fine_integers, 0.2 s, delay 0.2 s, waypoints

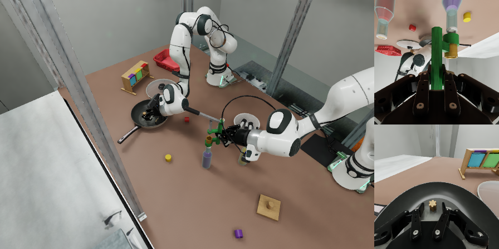R 630 -527 28, 43 -71 -56, -86 -51 0, 57. L 510 23 286, 19 -85 -48, 97 23 -3, 21. Camera 1019 443 1100, -39 -52 -76, -80 61 0
63003,-52673,2818,21126,-11991,11233,5657,50954,2288,28578,13406,17261,-8217,2124

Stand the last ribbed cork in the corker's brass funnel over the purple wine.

63060,-52812,2475,21134,-12032,11203,5629,51083,2440,27798,13452,17166,-8280,88
